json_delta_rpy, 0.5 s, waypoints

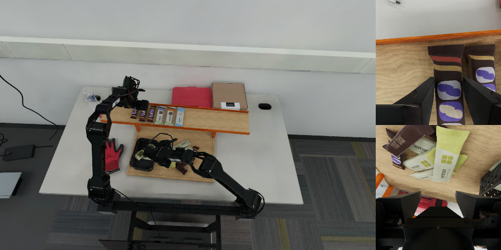R 289 55 127, 61 -16 -77, -5 97 -24, 63. L 523 295 208, 34 -4 -94, -10 -99 1, 28. Camera -164 -39 1213, 51 1 -86, 7 -100 3

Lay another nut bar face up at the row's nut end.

{"right": {"position": {"x": -8.2, "y": 3.3, "z": -14.7}, "rotation": {"roll": 7.6, "pitch": 2.8, "yaw": -6.4}, "grip": 0.80}, "left": {"position": {"x": 0.4, "y": 0.4, "z": 0.5}, "grip": 0.16}}
